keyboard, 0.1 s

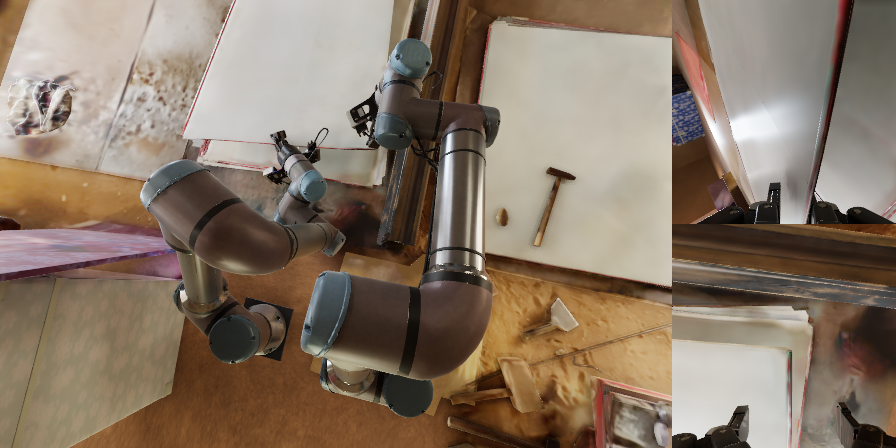R 7 826 425, -25 97 3, -12 0 -99, 70. L -312 944 476, -53 46 71, -7 82 -57, 20. Camera 1136, -11 98 19, 99 11 0

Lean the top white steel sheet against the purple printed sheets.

R> d12 r11 s1 z18 L> x20
